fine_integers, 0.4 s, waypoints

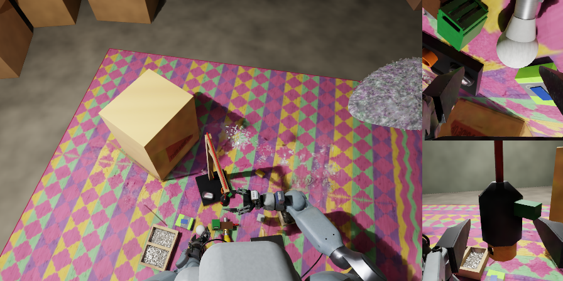R 368 2 337, 5 100 0, 100 -5 0, 67. L 293 117 78, 64 -12 -76, -40 80 -46, 75. Camera 42 43 1476, 48 0 -88, -3 -100 -2
36758,203,33676,-12497,-11879,-12474,6727,29317,11692,7775,-7314,23718,-4238,7537

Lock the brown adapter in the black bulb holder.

36281,-4654,33000,-12440,-11862,-12499,6178,29585,11894,9222,-7869,23281,-6911,7574
